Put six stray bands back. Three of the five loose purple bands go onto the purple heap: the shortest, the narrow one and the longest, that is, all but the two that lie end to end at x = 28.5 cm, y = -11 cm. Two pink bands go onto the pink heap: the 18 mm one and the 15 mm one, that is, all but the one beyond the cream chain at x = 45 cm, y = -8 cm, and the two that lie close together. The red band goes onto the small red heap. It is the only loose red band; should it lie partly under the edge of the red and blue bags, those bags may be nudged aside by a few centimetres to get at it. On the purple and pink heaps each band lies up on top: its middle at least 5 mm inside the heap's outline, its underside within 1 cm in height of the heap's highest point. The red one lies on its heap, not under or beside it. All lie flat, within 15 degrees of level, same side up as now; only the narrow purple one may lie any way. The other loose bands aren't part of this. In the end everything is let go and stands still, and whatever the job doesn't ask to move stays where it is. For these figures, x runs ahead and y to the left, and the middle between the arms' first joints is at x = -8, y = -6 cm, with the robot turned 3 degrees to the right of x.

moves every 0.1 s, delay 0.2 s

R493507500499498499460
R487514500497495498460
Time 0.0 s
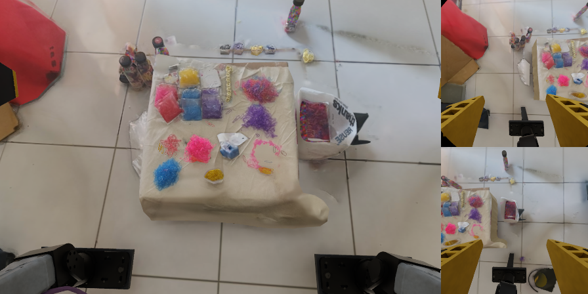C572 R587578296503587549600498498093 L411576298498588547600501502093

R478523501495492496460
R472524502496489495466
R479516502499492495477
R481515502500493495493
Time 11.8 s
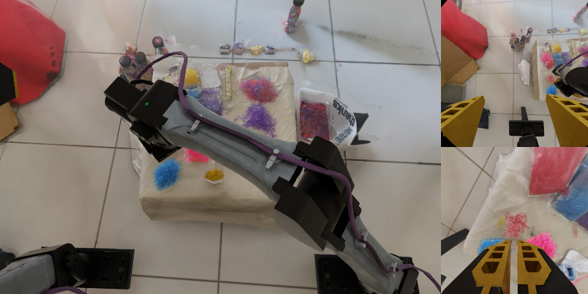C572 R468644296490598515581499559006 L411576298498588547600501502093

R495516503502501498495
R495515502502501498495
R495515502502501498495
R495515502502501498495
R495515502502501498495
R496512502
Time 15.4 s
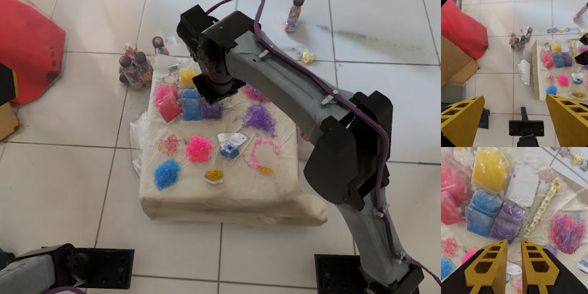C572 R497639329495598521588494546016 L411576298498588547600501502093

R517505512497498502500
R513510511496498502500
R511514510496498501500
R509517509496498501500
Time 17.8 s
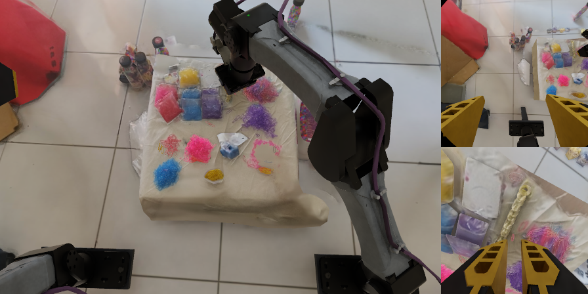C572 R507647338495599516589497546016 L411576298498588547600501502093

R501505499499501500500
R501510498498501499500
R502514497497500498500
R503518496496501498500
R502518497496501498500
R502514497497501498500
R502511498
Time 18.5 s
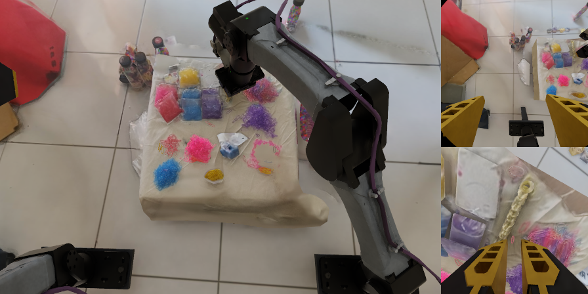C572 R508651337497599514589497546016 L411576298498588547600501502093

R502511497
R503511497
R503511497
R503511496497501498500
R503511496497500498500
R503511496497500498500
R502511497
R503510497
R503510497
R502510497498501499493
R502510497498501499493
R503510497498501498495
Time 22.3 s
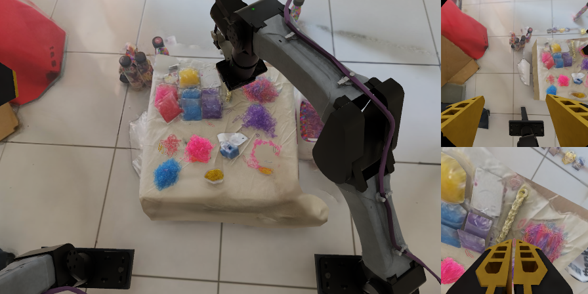C572 R507642338493598518589498546002 L411576298498588547600501502093

R500505500
R501505500
R500505501
R500505500
R500505500
R500505501
R500505500
R500504500
R500504500
R500504500
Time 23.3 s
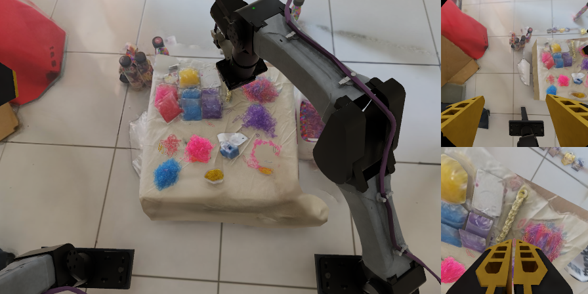C572 R507642338493598518589498546002 L411576298498588547600501502093

R500505500
R501504500
R498495496499497500499
R496486492500494500499
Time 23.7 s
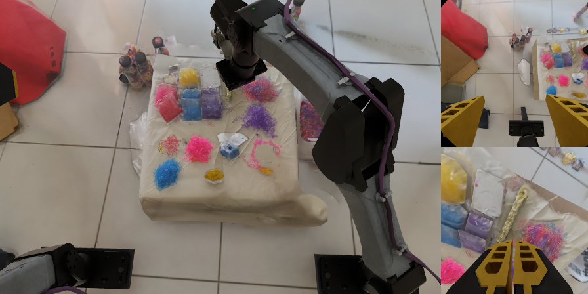C572 R507643338494598518589497546002 L411576298498588547600501502093

R490475484500489499499
R486468474499485499499
R479465464499482499499
R475466456500480500499
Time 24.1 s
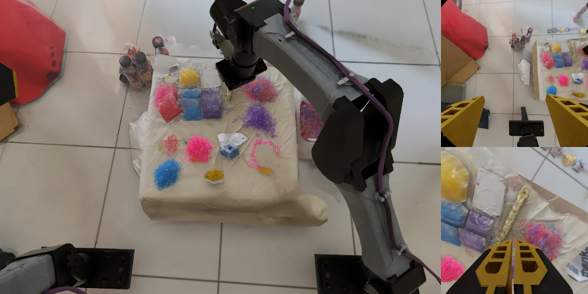C572 R507641337494598517586497550002 L411576298498588547600501502093

R481466463501484501499
R482467462502484502499
R480472463502484503499
R484478470502487503499
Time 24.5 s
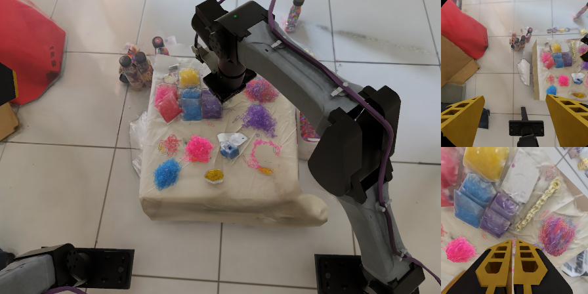C572 R501638326494599514577495564002 L411576298498588547600501502093

R478479468503485504499
R474479466504484505499
R475478466504484506499
R471477464504483507499
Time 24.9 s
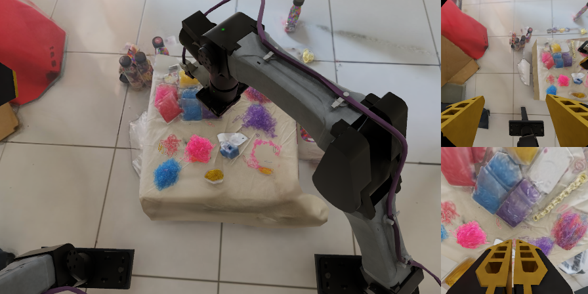C572 R498638316496599510568495573002 L411576298498588547600501502093

R470478463504482508499
R472480466504483508499
R474487467503483507499
R476492472503484508499
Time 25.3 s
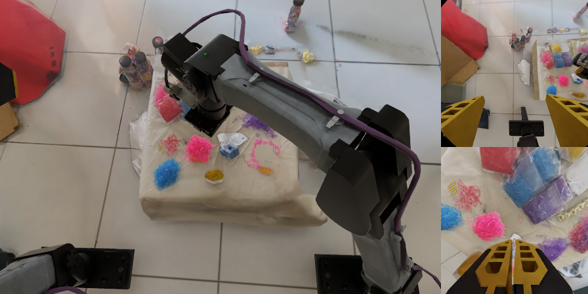C572 R492638305494599510555495583002 L411576298498588547600501502093

R480496476503486508499
R483493481503488508499
R485491488502492507499
R487489493502495507499
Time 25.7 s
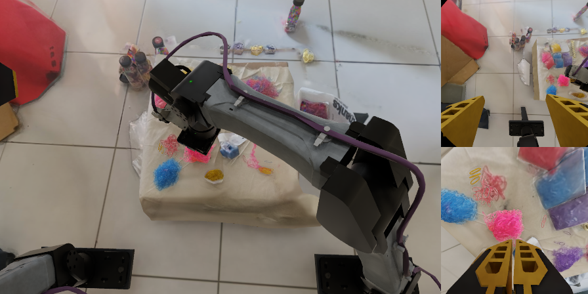C572 R488643298494599508544496590002 L411576298498588547600501502093

R490491495501496506499
R492493494500497505499
R493496493500497504499
R494499493499497503499
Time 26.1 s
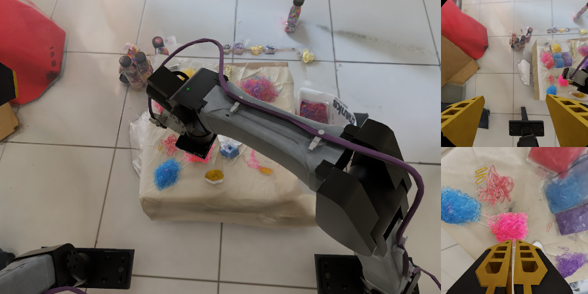C572 R487643298492599509542495591002 L411576298498588547600501502093

R495502492498497503499
R495504492498497502499
R496505492498497502499
R496505492498497502499
R496505491498497502499
R496505491498497501499
R496504491498497501499
R496502493498498502499
R497502494
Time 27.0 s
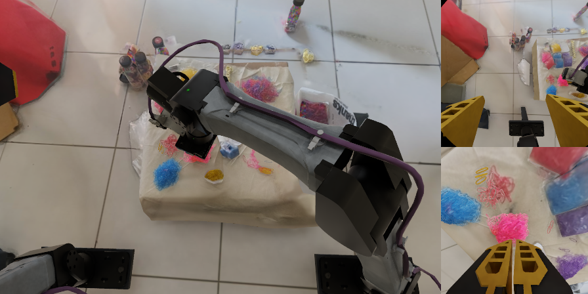C572 R487644298491599509541496591002 L411576298498588547600501502093

R498500497
R498497500
R498496501
R499496501
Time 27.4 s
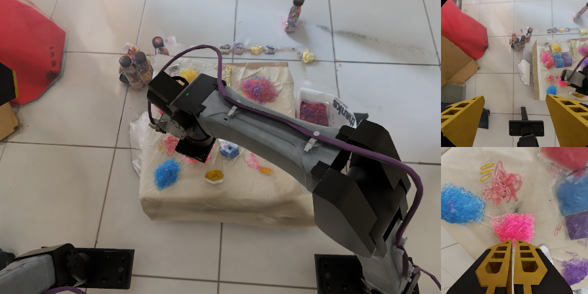C572 R486645296491599506540498592002 L411576298498588547600501502093

R499496501
R499496501
R499496501
R499496501
R499496501
R499496501
R499496501501500500515
R499496501501500500515
R498488502502500502511
R498480503503500503500
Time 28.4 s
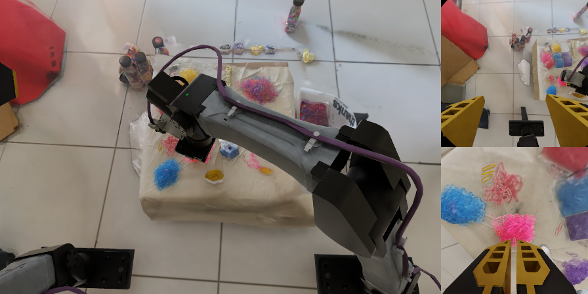C572 R486645296490599506540498592015 L411576298498588547600501502093

R501477507504495502500
R505474512504490501500
R511475519505483500500
R520480523504479497500
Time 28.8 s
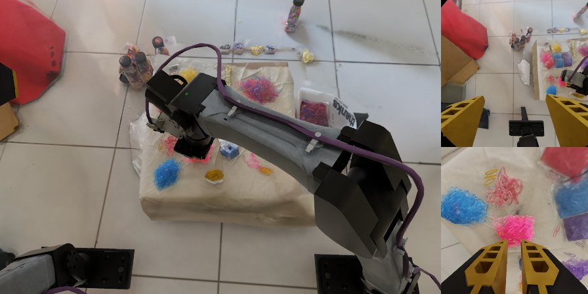C572 R484643297488599508536497593015 L411576298498588547600501502093

R528487525503477494500
R531492527502475493500
R531498525501474492500
R531504523500473490500
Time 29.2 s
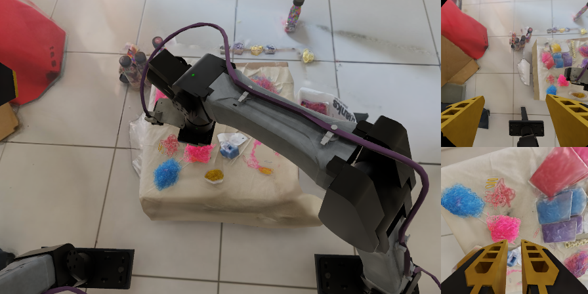C572 R488637306485598511516491598015 L411576298498588547600501502093

R531511521499473489500
R532518521498473488500
R533521520497473487500
R533520521497473487500
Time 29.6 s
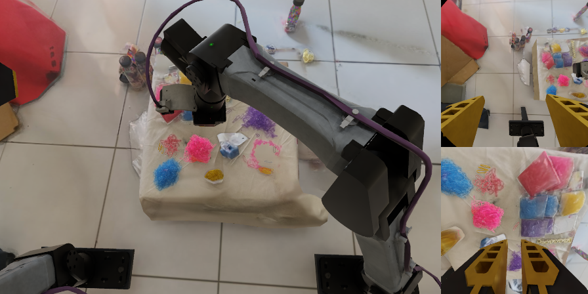C572 R493633315485598513490485598015 L411576298498588547600501502093

R533521521497472487500
R533524518497473487500
R529524510496480488500
R526527506496483489500
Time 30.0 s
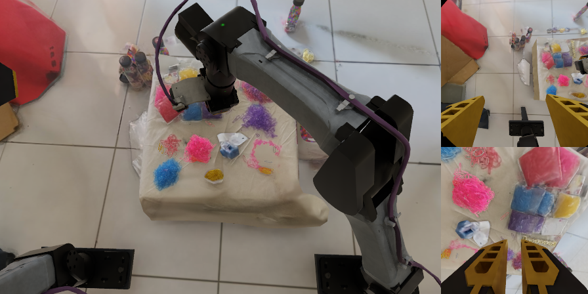C572 R498634324486598512464484592015 L411576298498588547600501502093

R523527505496484490500
R522527506496486491500
R521528506496488491500
R520527505496493491500
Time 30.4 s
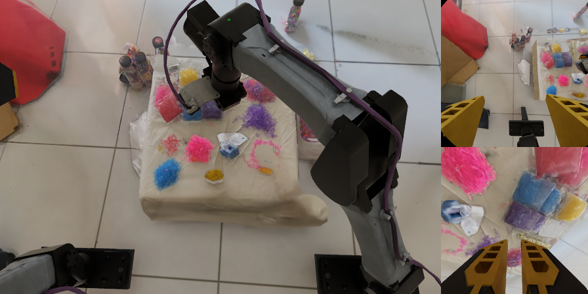C572 R501637327489599510448486584015 L411576298498588547600501502093

R517526503496496492500
R515525501495499493500
R515525500495500493500
R515525500495501493500
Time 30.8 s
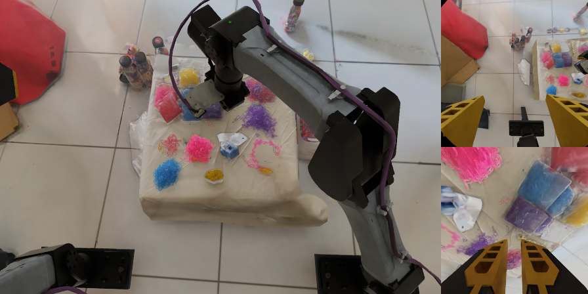C572 R502640328491599508441488580015 L411576298498588547600501502093

R515522500495501493500
R515520500496501494500
R515518500496502494500
R515518500496502494500
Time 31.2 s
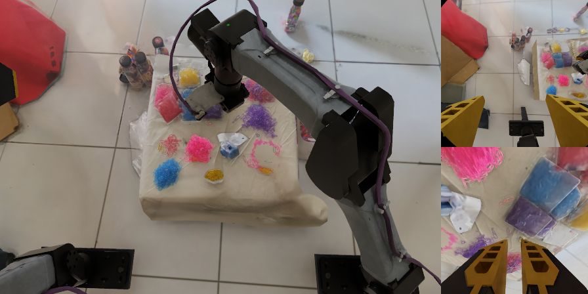C572 R502642328492599507441489580015 L411576298498588547600501502093

R515518500496502494500
R515518500496502494500
R514516499496502494500
R511511498497501495500
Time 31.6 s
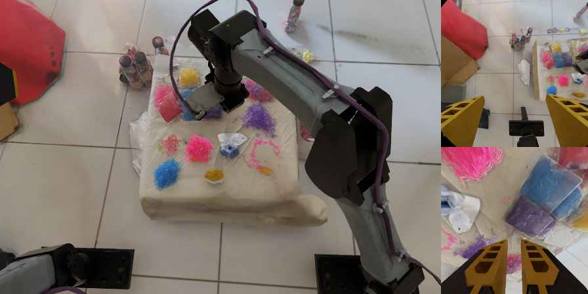C572 R503644328493600507441490580015 L411576298498588547600501502093

R507505496497500497500
R503500496
R501499497
R500499498
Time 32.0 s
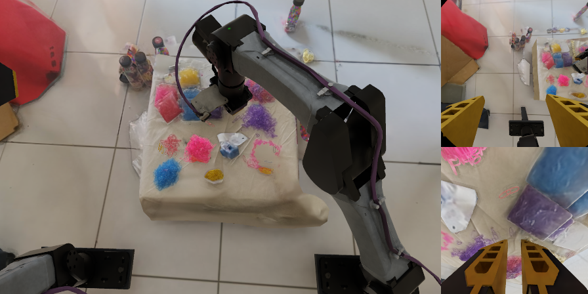C572 R506646328497600504442495581015 L411576298498588547600501502093

hold
hold
R498499501
hold
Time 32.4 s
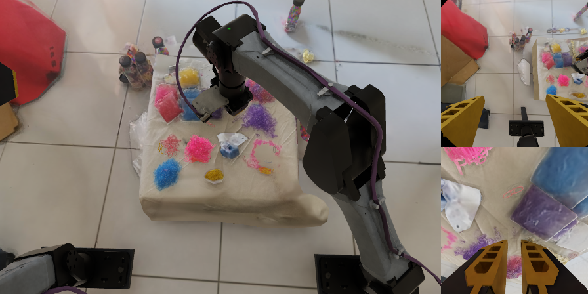C572 R507646328498600503441496581015 L411576298498588547600501502093

hold
hold
hold
hold
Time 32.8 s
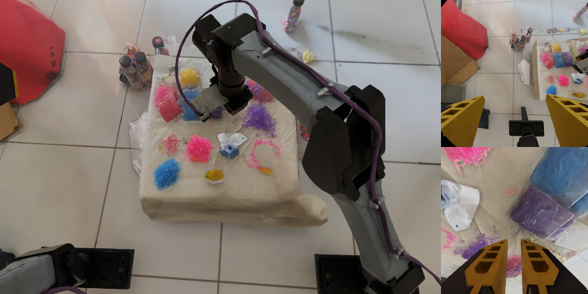C572 R506646328498600504441496581015 L411576298498588547600501502093

hold
R500506498499500500500
R500511497498500499500
R501515496497500498500
R501519496497500498500
R501516496497500498500
R501511497
R501508497
R501509497499500499500
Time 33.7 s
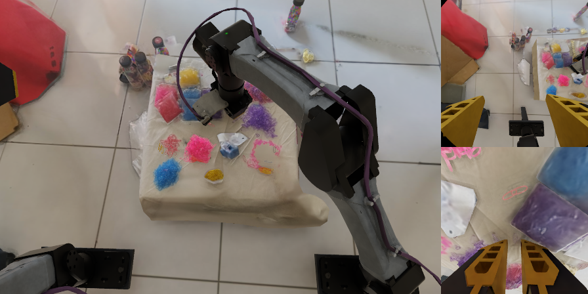C572 R507651327500600501441499581015 L411576298498588547600501502093

R501509497
R501509497
R501509498
R501509498
R501509498
R501509498
R501509498498501499494
R501509498498501499494
R502509497498501499487
R502509496498501498490
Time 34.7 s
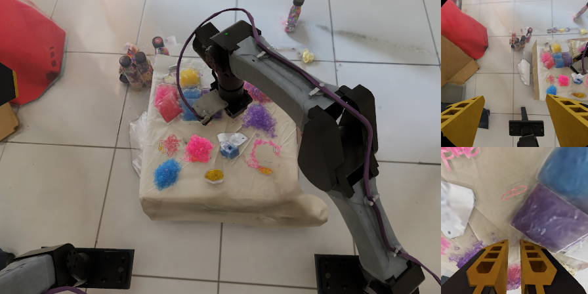C572 R507651328499600502441498581010 L411576298498588547600501502093

R503504495498501499500
R503499496499500499500
R502494498500501500500
R501489498501500501499
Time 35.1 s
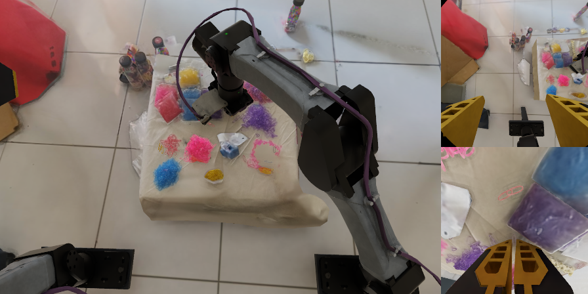C572 R506651328499600502441497581002 L411576298498588547600501502093

R501485499
R501482500502501502499
R500479500502501502499
R500476500503501502499
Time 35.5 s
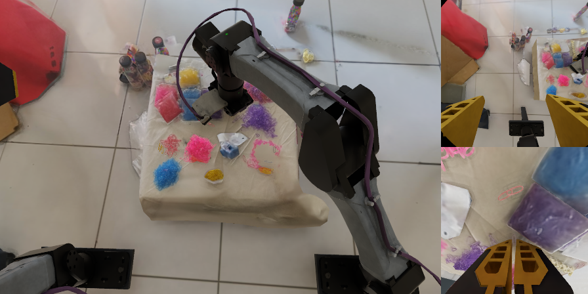C572 R506651328499600502441497581002 L411576298498588547600501502093

R499472500504500503499
R499468501504500503499
R502462500505505504499
R505455500505511504499
R510447497505517504499
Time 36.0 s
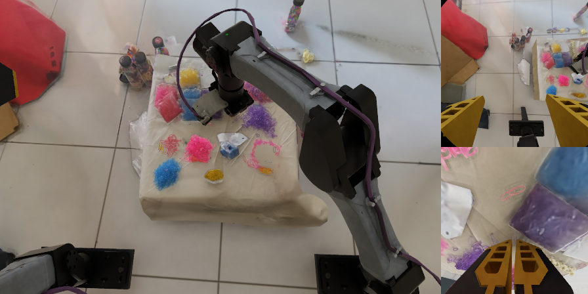C572 R507651328499600502441498581002 L411576298498588547600501502093

R513440497506522505499
R519437495507525506499
R522437495508526506499
R522444496508525506499
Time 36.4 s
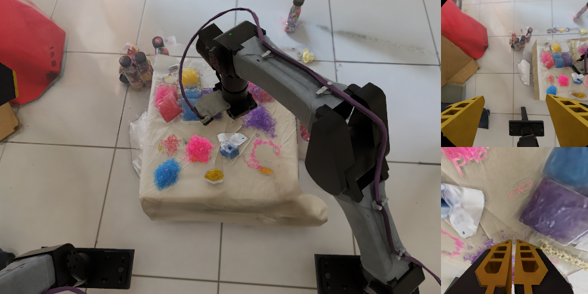C572 R511647323501600500455501589002 L411576298498588547600501502093

R519453499509524507499
R517462500510523507499
R516466502511523508499
R512471506512524508499
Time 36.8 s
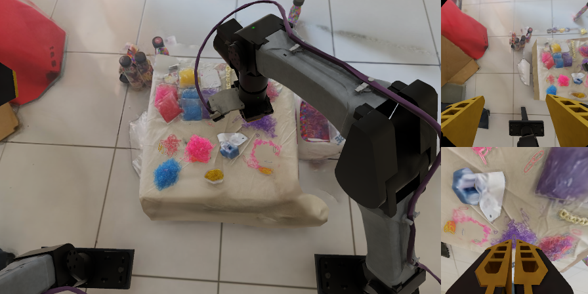C572 R521642317504600497476504597002 L411576298498588547600501502093

R509474509514523509499
R501473513514518509499
R496476515512512508499
R491477519512507507499
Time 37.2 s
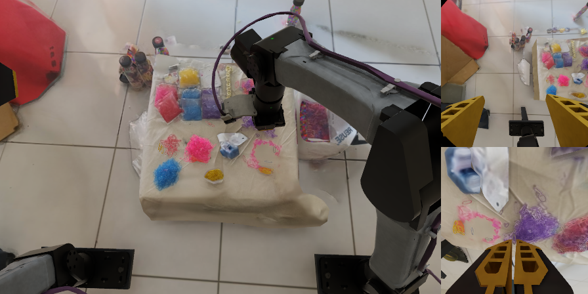C572 R528645311504600496495505600002 L411576298498588547600501502093

R491479517510505506499
R493481515508504505499
R493483513507503505499
R494486513507503504499
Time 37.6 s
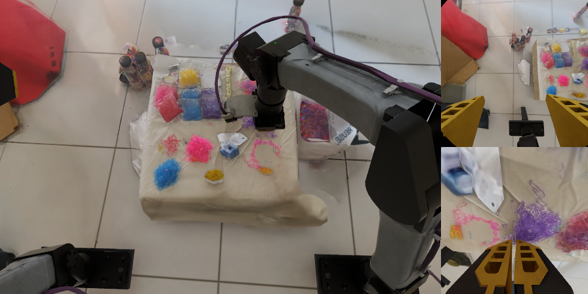C572 R528645312503600498499502600002 L411576298498588547600501502093

R494489512506502504499
R494492512505502503499
R495493511505502503499
R495491511505502503499
R494487512506502504499
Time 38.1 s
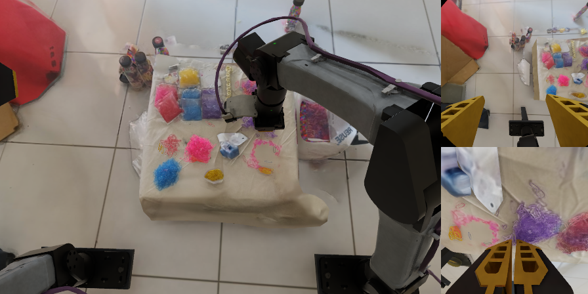C572 R528647312504600496499504600002 L411576298498588547600501502093

R494485513506502504499
R494485513507502504499
R494485513507502504499
R494485513507502504499
R494485512506502504499
R495485511506502504499
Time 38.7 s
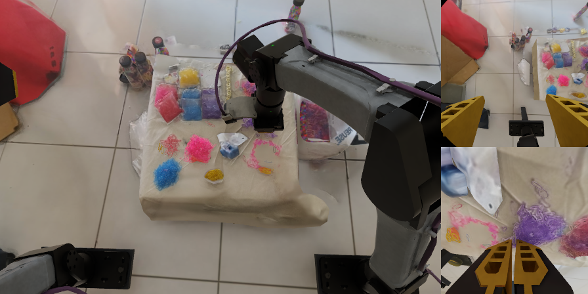C572 R528647312504600497500503600002 L411576298498588547600501502093

R495485510505501503499
R495486508505501503499
R496488505504500502499
R498491502
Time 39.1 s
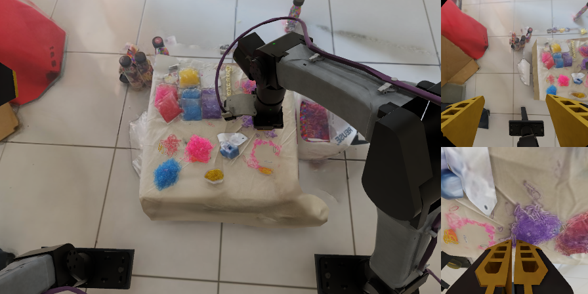C572 R527646314502600499501501600002 L411576298498588547600501502093

R499494500
R499497499
hold
hold
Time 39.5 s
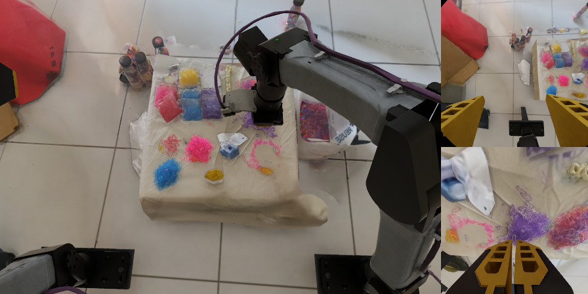C572 R526644315501600502502498600002 L411576298498588547600501502093

hold
R501500499500500500516
R501500500500500500516
R500491501502500501511
R499483502503500502500
R498481500503505503500
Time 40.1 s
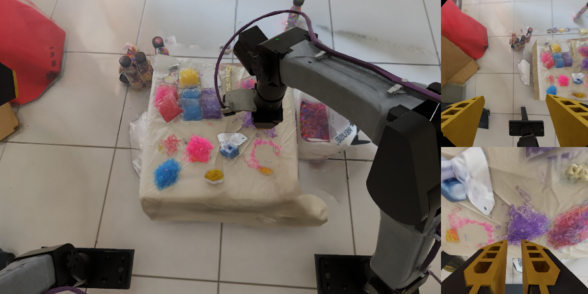C572 R526644315501600502502498600017 L411576298498588547600501502093

R497482496502511502500
R495488489501517502500
R494493484499522502500
R492504480498525502500
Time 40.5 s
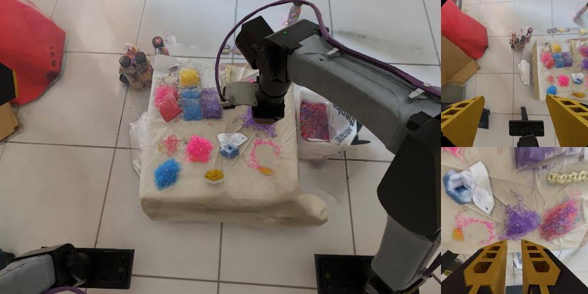C572 R525637316497600508510492599017 L411576298498588547600501502093

R492515478497526502500
R493524482497526502500
R493526488499524502500
R493520494500520503500
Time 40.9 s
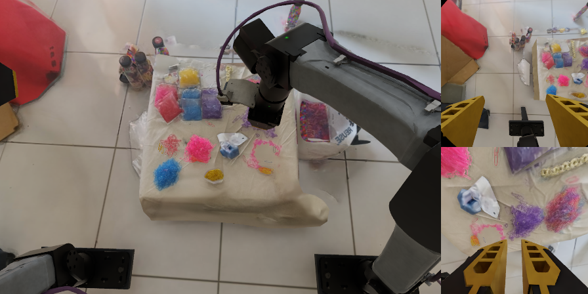C572 R524637310498600507534494594017 L411576298498588547600501502093

R494517496500513502500
R495514497500507501500
R496516496498503500500
R498518493497501498500
